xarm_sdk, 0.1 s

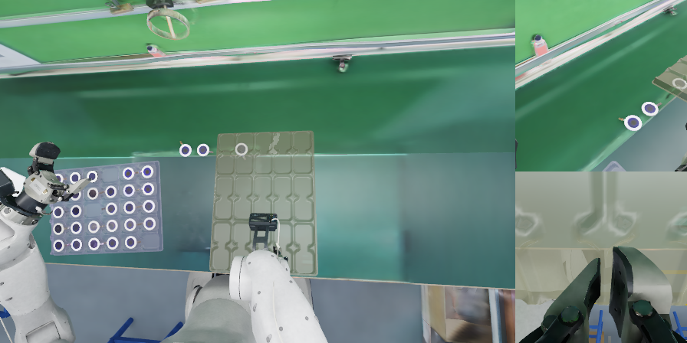R 262 -138 109, -9 0 -100, 1 -100 0, 5. L 519 312 301, 76 -64 -11, -64 -77 0, 126. Camera 453 -205 835, 6 15 -99, 0 -99 -15
right.set_servo_cartesian([262.4, -138.1, 109.2, -179.9, 5.0, 0.5])
right.set_gripper_position(34)
left.set_servo_cartesian([519.1, 311.5, 300.6, -179.6, -83.8, -40.2])
left.set_gripper_position(850)

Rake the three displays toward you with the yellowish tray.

right.set_servo_cartesian([261.0, -174.5, 102.2, -180.1, 4.0, 0.1])
right.set_gripper_position(0)
left.set_servo_cartesian([518.9, 311.5, 300.7, -179.6, -83.8, -40.3])
